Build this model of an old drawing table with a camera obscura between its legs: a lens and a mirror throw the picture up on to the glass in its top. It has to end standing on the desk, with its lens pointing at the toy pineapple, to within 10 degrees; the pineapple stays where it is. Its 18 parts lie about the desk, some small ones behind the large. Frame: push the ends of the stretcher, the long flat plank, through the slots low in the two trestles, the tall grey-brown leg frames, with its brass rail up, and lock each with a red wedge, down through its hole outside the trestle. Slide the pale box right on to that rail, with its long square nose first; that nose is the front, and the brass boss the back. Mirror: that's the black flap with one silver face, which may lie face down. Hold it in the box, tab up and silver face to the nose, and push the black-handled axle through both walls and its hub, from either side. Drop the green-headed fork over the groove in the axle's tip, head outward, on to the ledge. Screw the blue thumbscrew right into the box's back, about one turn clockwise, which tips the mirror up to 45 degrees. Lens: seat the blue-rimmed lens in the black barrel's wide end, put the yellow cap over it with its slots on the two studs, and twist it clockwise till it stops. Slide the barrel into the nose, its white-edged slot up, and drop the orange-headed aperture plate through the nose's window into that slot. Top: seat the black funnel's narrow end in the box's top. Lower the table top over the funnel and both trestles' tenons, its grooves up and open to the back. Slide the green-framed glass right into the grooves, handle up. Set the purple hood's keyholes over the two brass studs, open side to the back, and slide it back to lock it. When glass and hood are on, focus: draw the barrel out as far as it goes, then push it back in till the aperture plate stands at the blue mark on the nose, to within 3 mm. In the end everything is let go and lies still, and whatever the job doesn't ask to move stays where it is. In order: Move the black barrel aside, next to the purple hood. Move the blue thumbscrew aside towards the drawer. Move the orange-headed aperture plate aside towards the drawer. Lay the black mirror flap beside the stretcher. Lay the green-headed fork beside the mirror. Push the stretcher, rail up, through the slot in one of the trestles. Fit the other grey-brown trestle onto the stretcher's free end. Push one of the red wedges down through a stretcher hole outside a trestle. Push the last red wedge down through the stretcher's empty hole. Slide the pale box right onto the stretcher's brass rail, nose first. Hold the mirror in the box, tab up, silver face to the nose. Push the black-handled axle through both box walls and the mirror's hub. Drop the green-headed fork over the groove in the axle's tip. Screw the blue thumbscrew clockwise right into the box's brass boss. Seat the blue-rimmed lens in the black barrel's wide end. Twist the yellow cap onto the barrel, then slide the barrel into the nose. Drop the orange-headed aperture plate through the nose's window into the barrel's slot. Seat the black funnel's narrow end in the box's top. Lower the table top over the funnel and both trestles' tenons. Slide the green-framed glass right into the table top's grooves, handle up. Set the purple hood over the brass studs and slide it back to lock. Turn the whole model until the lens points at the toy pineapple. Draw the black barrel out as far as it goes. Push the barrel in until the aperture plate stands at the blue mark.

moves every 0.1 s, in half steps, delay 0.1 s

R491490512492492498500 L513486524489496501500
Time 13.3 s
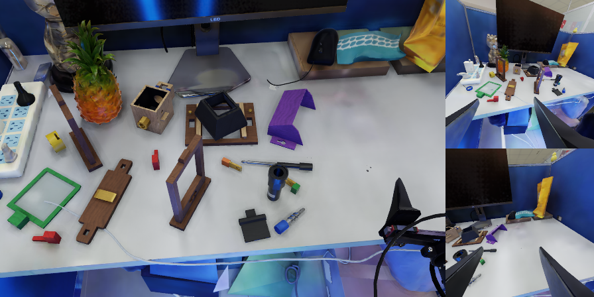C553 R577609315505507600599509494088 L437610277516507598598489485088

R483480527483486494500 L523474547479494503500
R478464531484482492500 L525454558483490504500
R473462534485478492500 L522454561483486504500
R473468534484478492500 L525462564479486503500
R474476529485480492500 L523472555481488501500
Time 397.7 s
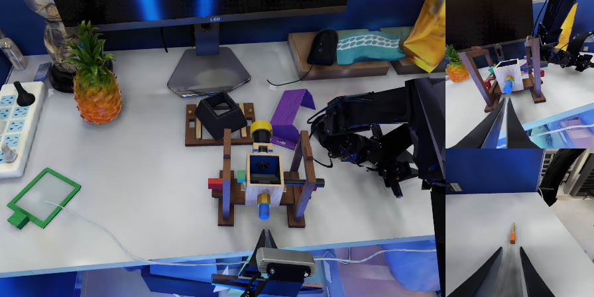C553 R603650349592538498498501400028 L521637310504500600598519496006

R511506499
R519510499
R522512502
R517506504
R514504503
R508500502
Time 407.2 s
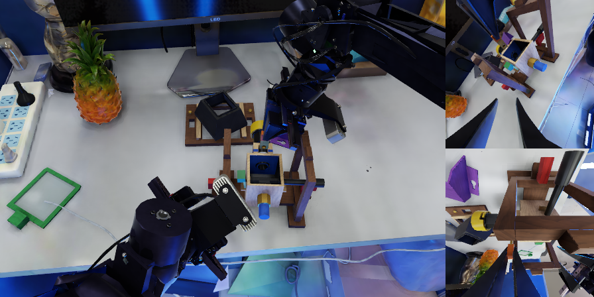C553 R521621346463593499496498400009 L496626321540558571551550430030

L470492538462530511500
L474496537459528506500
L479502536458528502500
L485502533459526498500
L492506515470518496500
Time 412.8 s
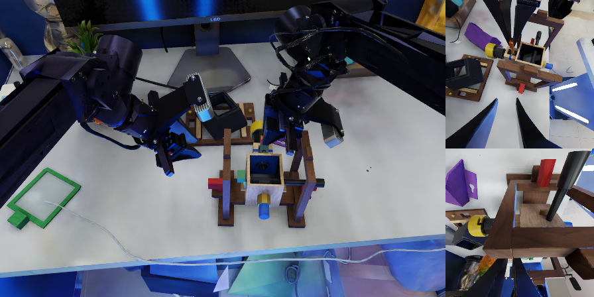C553 R521625346465594500495498400009 L493622340564575515524499403030

R500508500
R500508502
R500508500
R500508500
hold
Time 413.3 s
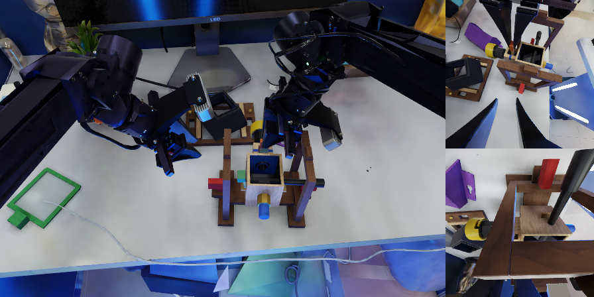C553 R521627346465594500495498400009 L493622340564575515524499403030

hold
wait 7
R500502500
R500506500
R500508500
R500510500
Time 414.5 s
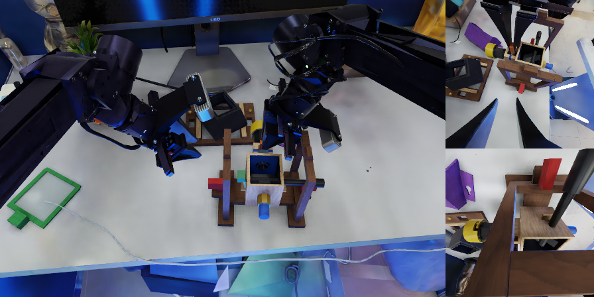C553 R521628346465594500495498400009 L493622340564575515524499403030

R500510500501502502493
R500510500
R500502500501500502514
R500498500500500500507
hold
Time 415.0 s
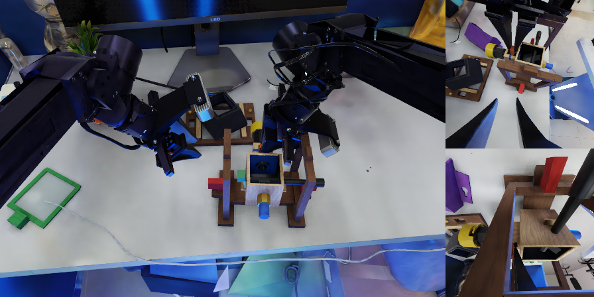C553 R521630346465594500495498400016 L493622340564575515524499403030

hold
hold
hold
hold
hold
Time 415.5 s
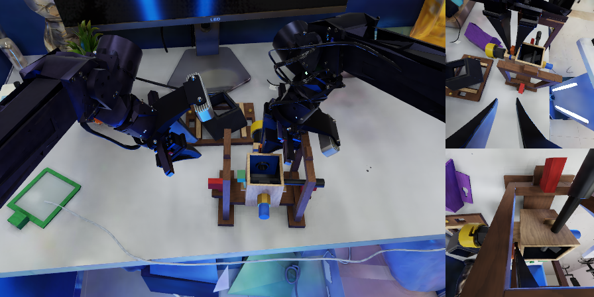C553 R521629346465594500495498400015 L493622340564575515524499403030

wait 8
R506472500
R515444500
R515438500506492501500
R513444499508484502500
R500460502514472503510
R491470504518464502510
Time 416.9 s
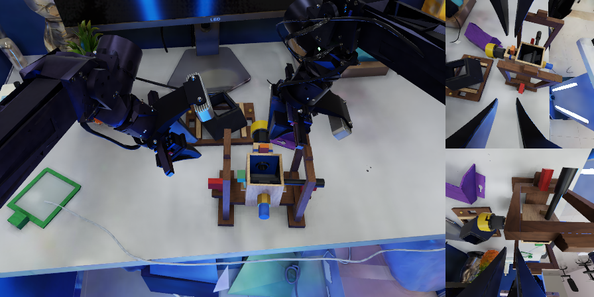C553 R523619347464593502502503400019 L493622340564575515524499403030

R487480509522460503506
R484480513524460502500
R481484518524460502500
R480486522526460503500
R480494524524460502500
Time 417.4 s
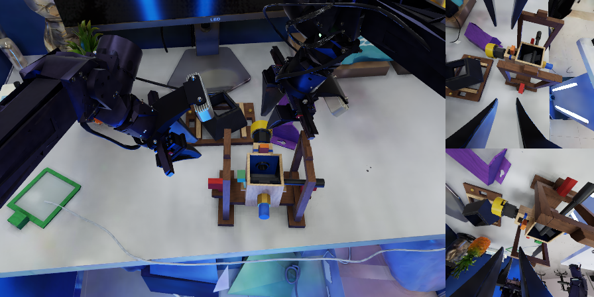C553 R520614350462592507530520407025 L493622340564575515524499403030

R479496526525460500500
R475498527525458500500
R474500529527460501500
R474504530527460501500
R473504532527460501500
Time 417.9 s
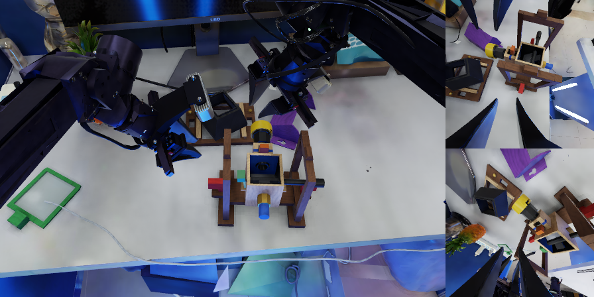C553 R515614357459590513558537427025 L493622340564575515524499403030

R471506532527460499500
R471506532527460499500
R471508532529460499500
R473510534529462499500
R471512534529462499500
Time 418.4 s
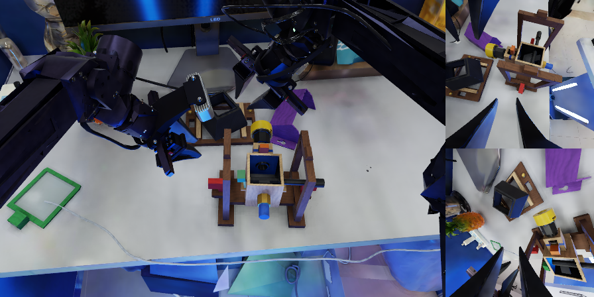C553 R511616363456588517574546451025 L493622340564575515524499403030

R471514534530462497500
R471516532530462497500
R473516534530462497500
R473518534530462495500
R473518532532462496500
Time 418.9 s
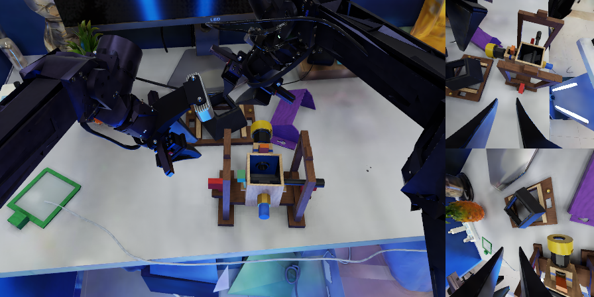C553 R506621370454586522585550483025 L493622340564575515524499403030

R474520529532462496500
R476520529532462496500
R479526528531464493500
R480528524531464493500
R483516516521476497500
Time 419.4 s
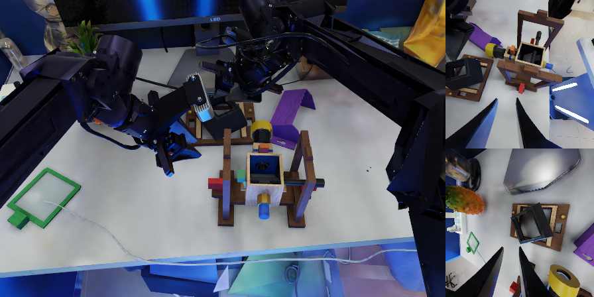C553 R501627375451583527587545520025 L493622340564575515524499403030

R488514515521478497500
R488514514521478497500
R488516514521478497500
R489506510515484500500
R490508508513486499500
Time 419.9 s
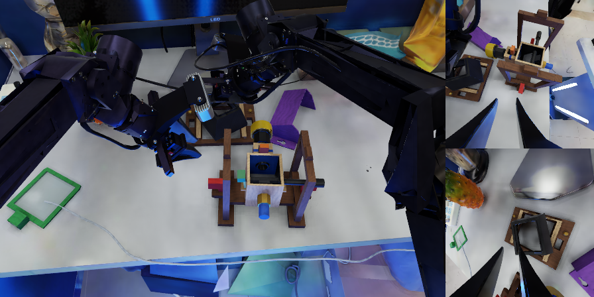C553 R500631377449581530585540535025 L493622340564575515524499403030

R490510506515484500500
R490514508517482498500
R488512507517482498500
R488504507515486500500
R491502504508492500500
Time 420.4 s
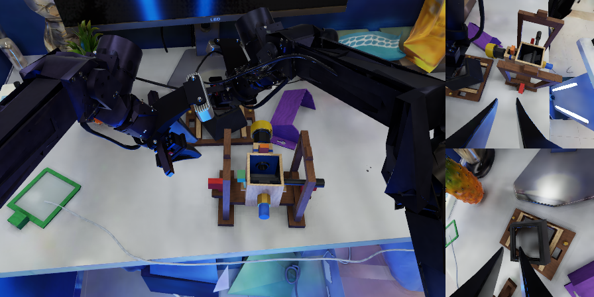C553 R499634378448580532581534547025 L493622340564575515524499403030

R493500502504496501500
R495498503
R495498503
R495498503
R495498503
R495496503
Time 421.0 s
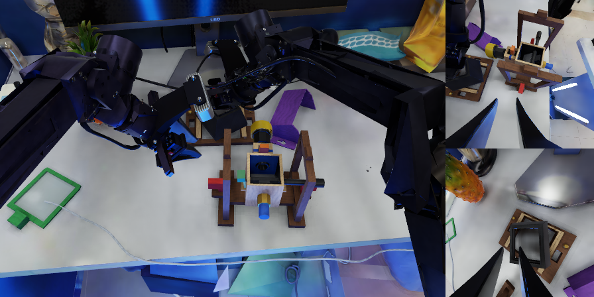C553 R499634379448579532581534549025 L493622340564575515524499403030

R496498501
hold
hold
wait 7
R495510503502500499500
R490518508505500497500
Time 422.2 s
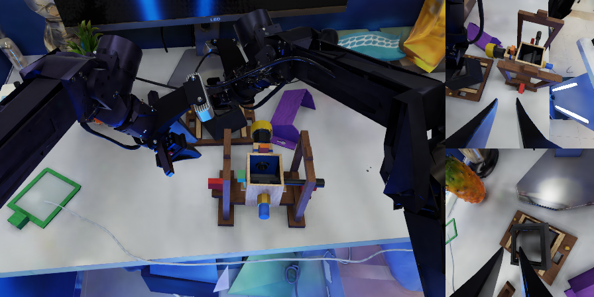C553 R498634379447578532580534549025 L493622340564575515524499403030

R488522507503500495500
R492520508504500493500
R498512508503502495500
R500508508503502495500
R498510510
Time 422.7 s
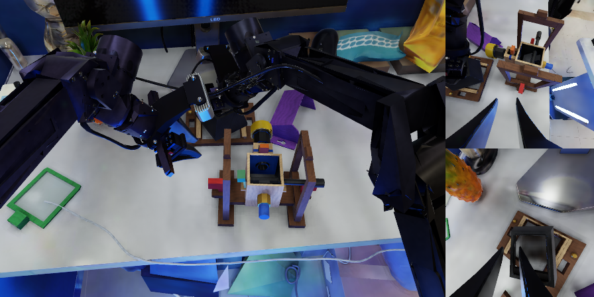C553 R496638380449579533581531551025 L493622340564575515524499403030

R496512509
R496512507
R499504506502502499476
R501500504502502499476
R503500503502502499488
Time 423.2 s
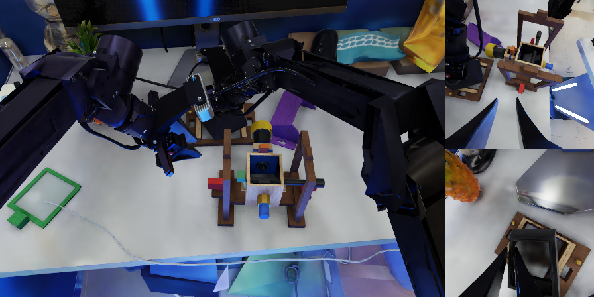C553 R494640381449579534581530551006 L493622340564575515524499403030

R503500503500502498495
R503500503500502498495
R503500503500502498495
hold
hold
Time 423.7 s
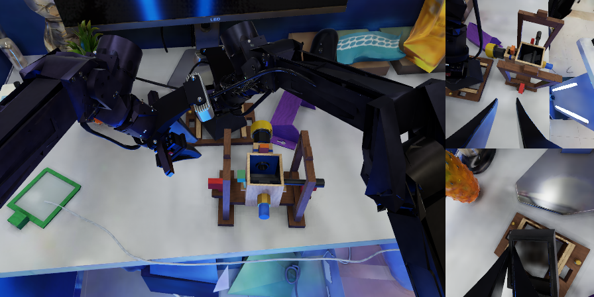C553 R494640381450579534581529551006 L493622340564575515524499403030

hold
hold
hold
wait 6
R498484500 L470500495
R498468500500502502495 L441500487
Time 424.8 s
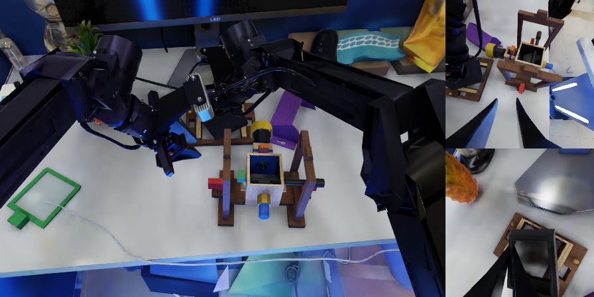C553 R495639381451580534582529550006 L490623339564575514524498403030

R496456499 L422494482
R498466500 L449488491
R489466501503506511495 L455490489
R481466501503510519495 L451494481
R472458505504512526495 L429494478
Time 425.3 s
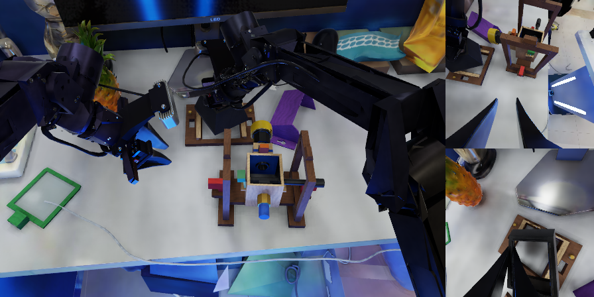C553 R493634381448577536582534546006 L475623336564575515525499403030

R466452506502514532495 L421494478504500501500
R466450504502514533495 L426494473506502501500
R470454503501512529495 L444492476506504500500
R469448500501512535495 L465490475518506502491
R466440497500514541495 L483490469529508507491
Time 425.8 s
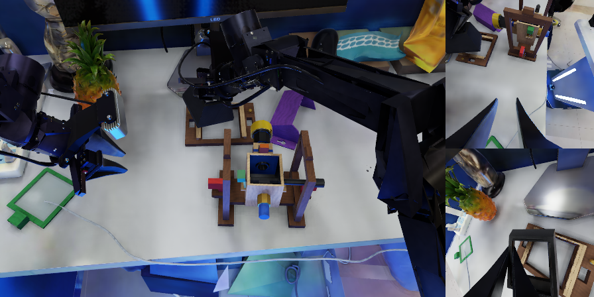C553 R488628382438567541579549537006 L461623332563575518525503403027

R462432495498514547495 L495484472541510510494
R463426493498512547495 L495484480547508512500
R467426485496510548495 L498484485547506512500
R470426482494508548495 L499480489545504511500
R473422477494506548495 L502476492545502511500
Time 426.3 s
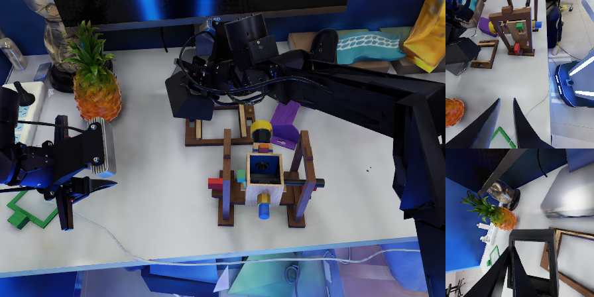C553 R482617379424546546561575526006 L460620325560571538518534408022

R474420471494504548495 L504476493545502511500
R478420465492500548495 L505476497547502512500
R481420462492498549495 L506474501547500512500
R487420455490496549495 L507470506547500510500
R490420450490494547495 L508468508547498510500
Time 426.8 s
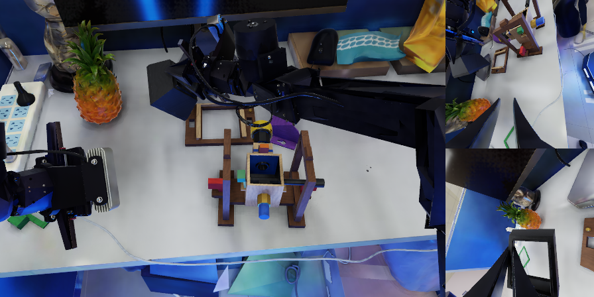C553 R477603370412521544530594515006 L462615322556557560512566426022

R494418443490490547495 L510468511548498508500
R497420439491488545495 L511466513546496507500
R500424434489484543495 L510466517546496506500
R503426431490484541495 L510466519546494506500
R504444452493488529495 L506474516532494504500
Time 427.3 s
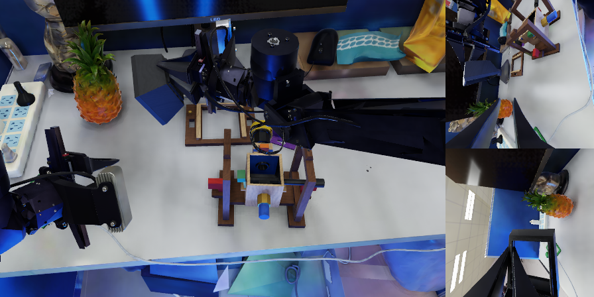C553 R477590357406497534499600505006 L465610324553537576510587451022

R507448450493486527495 L506472518530494504500
R512450443491486527495 L508476518532494502500
R510452443494486525495 L508482517531494502500
R506462467500492516495 L509480523534494503500
R503478486502496509495 L509474529541492502500
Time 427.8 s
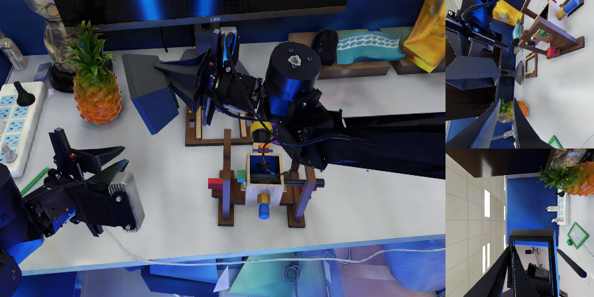C553 R479583348405486527485599498006 L467606328552522583509595469022

R503488495 L511476530541490500500
R503490497 L507474529540490498500
R503490497 L504476524533492498500
R503490497 L501482519527492499500
R502494499 L502484517521494497500
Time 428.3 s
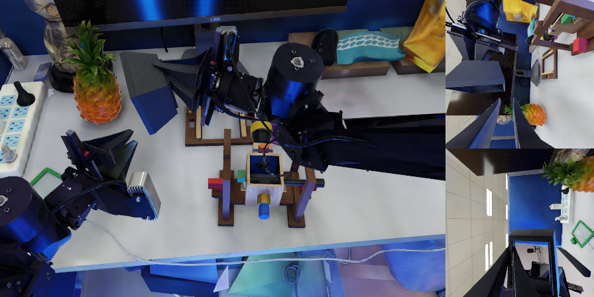C553 R479583347405485526483599498006 L470604334548500587510599494022

R502494499 L502484517519494497500
R500496498 L502484517519494497500
L502486515519494499500
L499488512515494498500
L498488508511494499500
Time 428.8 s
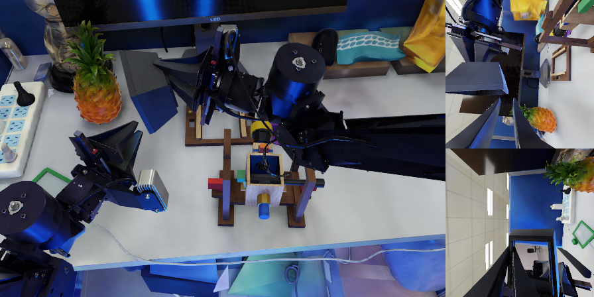C553 R479582347405484526483599499006 L471602337547489587511599506022

L497490503506494500500
L496494501
L496496501
L496496501
L496496501
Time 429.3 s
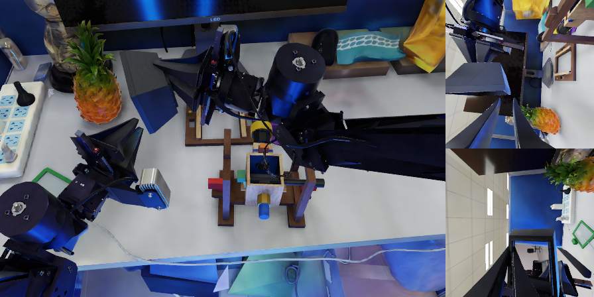C553 R479582347405484526483599499006 L471602337546487588511599508022

hold
hold
hold
hold
hold
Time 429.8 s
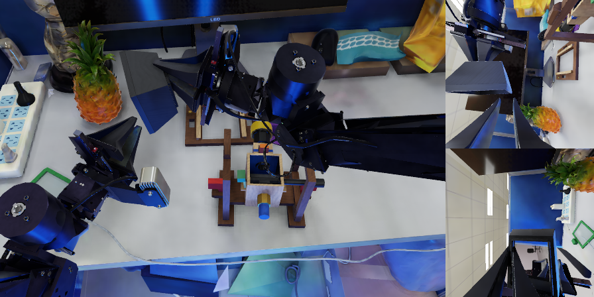C553 R479582347405484526483599499006 L471601337545487588511599509022

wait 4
L506498510
L510498517
L511498521499500498500
L508502518
L506502516
L507500514
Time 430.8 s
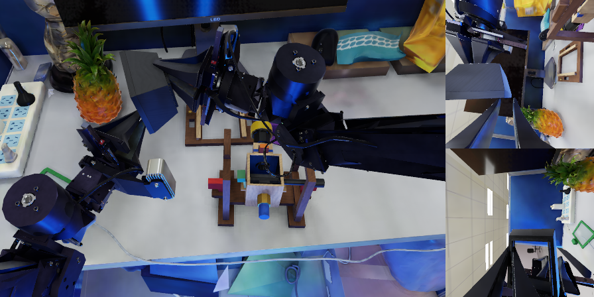C553 R479582347405484526483599499006 L473601341545486588512599510022

L507498514
L507500514
L504502509498502500479
L503502505498502500479
L501500502498500500490
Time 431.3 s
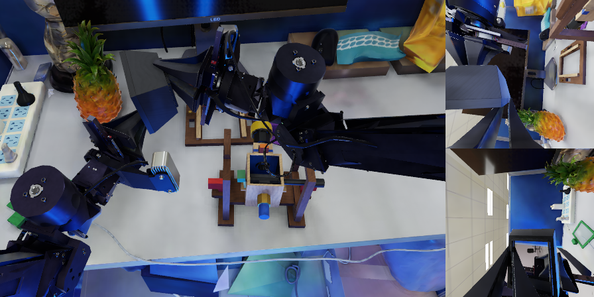C553 R479582347405484526483599499006 L474601343545486588512599509003

hold
hold
hold
hold
hold
hold
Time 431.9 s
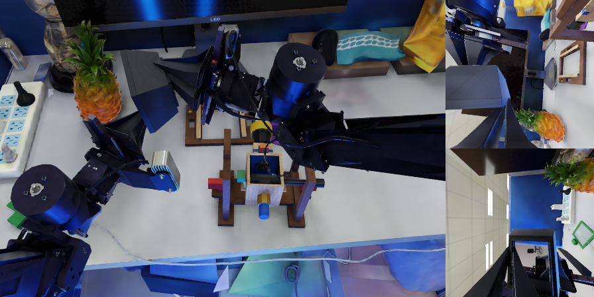C553 R479582347405484527483598499006 L474601343545487588512599509003

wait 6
R500500498500500500514
R500500500500500500514
R498500500500500500511
R500502500 L500492500
L500492500
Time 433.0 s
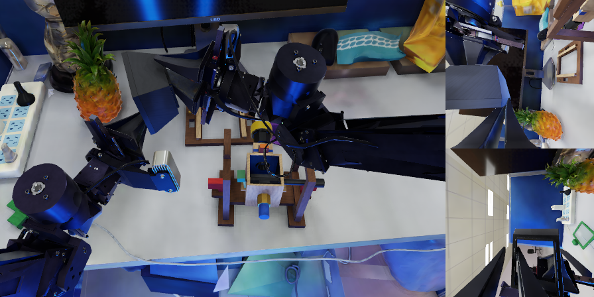C553 R479582347405483527483598499019 L474602344545489589511599507003

L500494500
L500494500
R529504493 L500494500
R559508488
R554502491
R552480505
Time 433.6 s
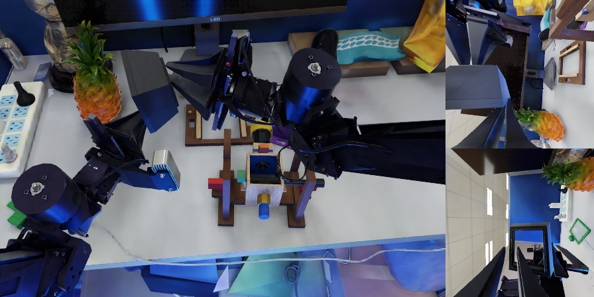C553 R486583346405484527483599499019 L474601344545487589512599508003

R554464507
R559462511
R559464513498502500500
R561466513
R557464512499502498500
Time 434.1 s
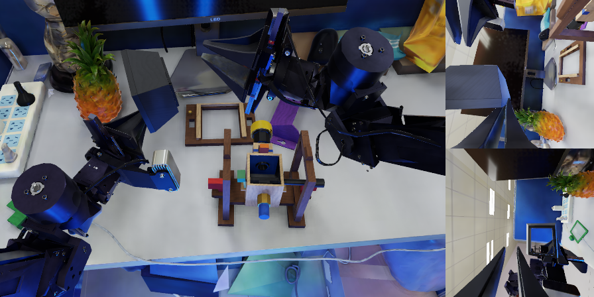C553 R500572347405483526483599501019 L474601344545487588512599509003

R564480502502506490509
R569500489506510483509
R555510485506508483506
R551524484509508482500 L504490499496498509498
R557534477512510478500 L511480499491496520498
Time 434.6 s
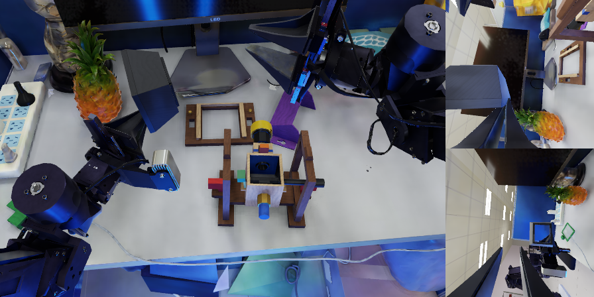C553 R514572344405492531494600508028 L475600343545490589509599507003

R557534477512510478500 L513476497490494524498
R556536475512508476500 L516486496489494526498
R556546473513508474500 L516498496486494530498
R555546471512506476500 L517496496487494528498
R553550470512504476500 L520494495489496528498
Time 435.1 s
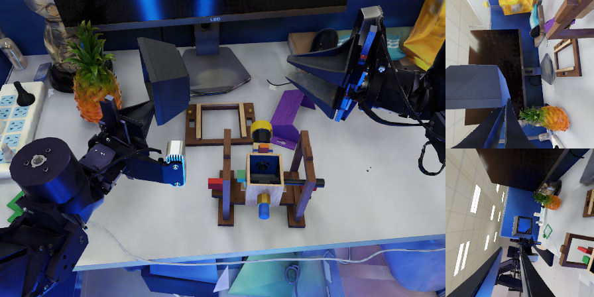C553 R526578337407504536511598518028 L478595343543503590491600501003

R552554468512504476500 L520498493489496528498
R550558467510504476500 L520498493488496530498
R546560466512502478500 L522500493488498530498
R544564464512500478500 L525502492490498531498
R540564463512498478500 L525504492491498529498
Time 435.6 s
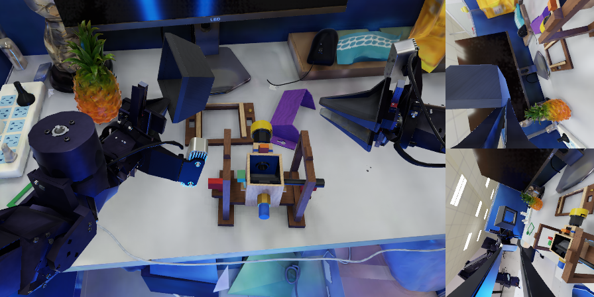C553 R538590330410516540528592528028 L484594342540519590470595493003

R534566463511496480500 L525504492491500529498
R530572462511494480500 L523504491491500529498
R526572463511494482500 L523508491490500531498
R520572464510494484500 L525512490490502531498
R513574466512494485500 L525518492490502531498
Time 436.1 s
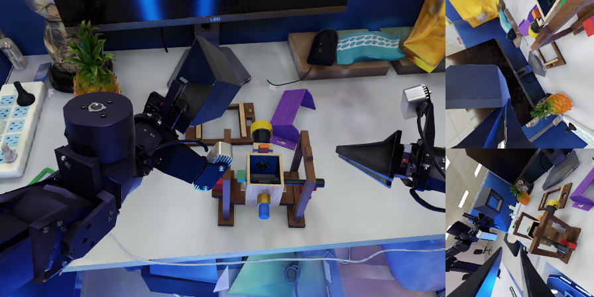C553 R544605322412526540541583537028 L491594340535532588450586488003

R510572468512494486500 L525518492490502531498
R507574473511494488500 L525518492492504531498
R502578476511494488500 L523518489492504531498
R497578479513494489500 L523518491492504531498
R499546489510498492500 L525522490491506535498
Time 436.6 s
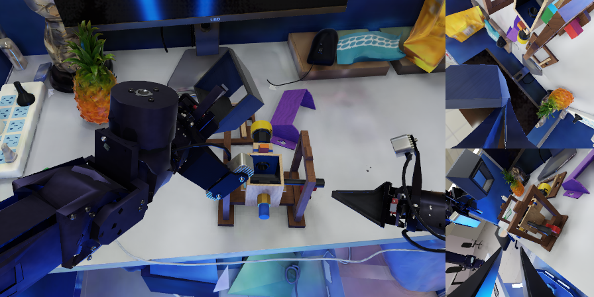C553 R545623315413531538547575547028 L498596338529545584431571487003

R502518499 L530524489490508541498
R502504500 L530530487489510543498
R502506499 L528532487489510545498
R502506499 L524534487491510545498
R500504498 L522534487491512545498
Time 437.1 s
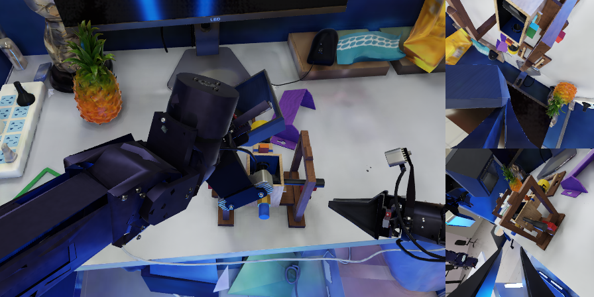C553 R545624315413531539548572550028 L506602337521558579412546490003

R500504498 L519534488491514545498
R500504498 L515534489491514545498
L504524491494508532498
L502522492495508528498
L501520494495508528498
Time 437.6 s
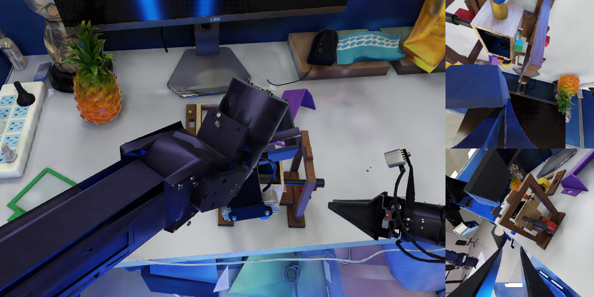C553 R545625315413531539548573549028 L510606336513565575403524496003

L504522493495508528498
L500518492495506521498
L498514493495504519498
L497514495497506520498
L498518493496508524498
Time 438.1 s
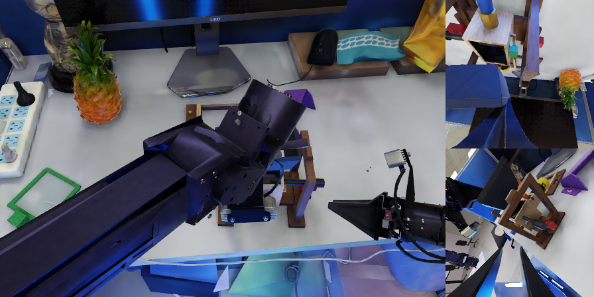C553 R545625315413531539548573548028 L511610335507569572400509502003

L500520494496508524498
L495514495497504520498
L493508494497502512498
L493502496498500508498
L495502497
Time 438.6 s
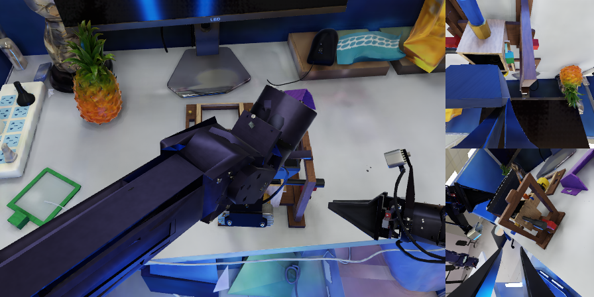C553 R545625315413531539548573548028 L512612335505570571400502505003

L495502497
L493504496
L495502497
hold
hold
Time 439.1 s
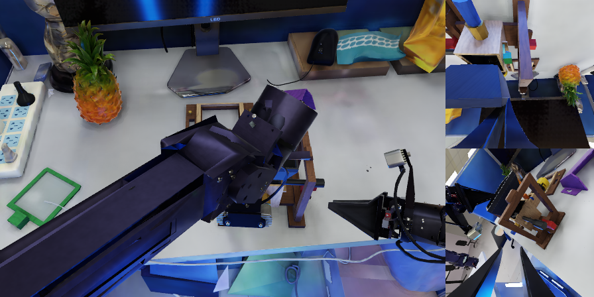C553 R545625315413531539548573548028 L511612335503571571400500504003

hold
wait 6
L500504500500500498498
L500510500
L500510500503500497498
L502506500504500493498
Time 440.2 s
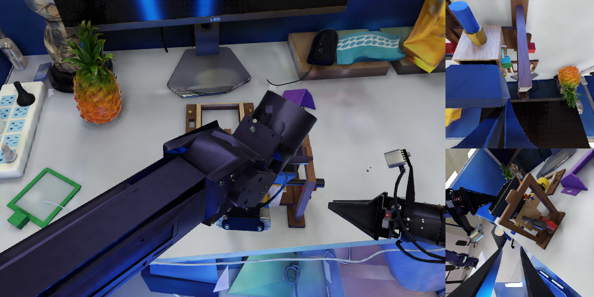C553 R545625315413531539548573548028 L511615334502571570400499504003

L501498502504500493498
L501494502
L501492502
L501492502
L501492502
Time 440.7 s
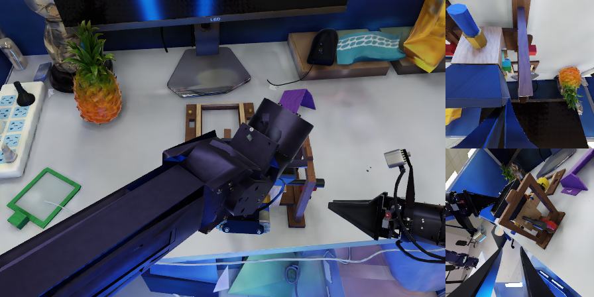C553 R545625315413531539548573548028 L511615334503570571400500504003

L501494502
L501494502
L500496502
hold
hold
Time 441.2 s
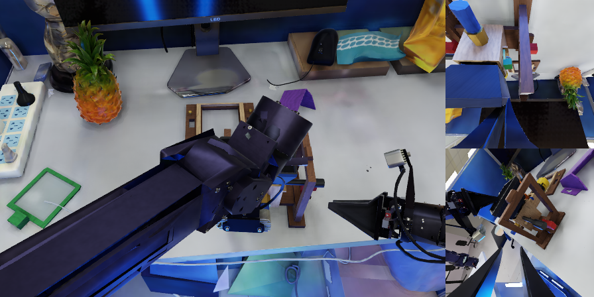C553 R545625315413531539548573548028 L511615335505570572400502505003

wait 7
L500502500
L500502502
L500504502
L500508502
L502510500
L502510500
L502508500
L500506500
